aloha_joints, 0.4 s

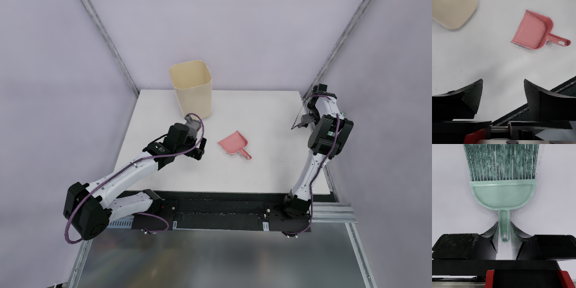R joints -17 133 114 -55 45 -114, 446 -597 134, -2 -73 -68, 100 -1 -1, 23. L joints -35 64 44 -21 -3 -7, 258 127 140, 64 -39 -66, -48 -88 5, 96. Camera -121 12 835, 50 2 -87, 2 -100 -1
[-0.614, 1.120, 0.763, -0.368, -0.045, -0.127, 1.00, -0.304, 2.318, 1.989, -0.955, 0.781, -1.992, 0.24]

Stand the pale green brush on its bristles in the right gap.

[-0.614, 1.120, 0.763, -0.368, -0.045, -0.127, 1.00, -0.318, 2.331, 1.965, -0.887, 0.730, -1.990, 0.00]
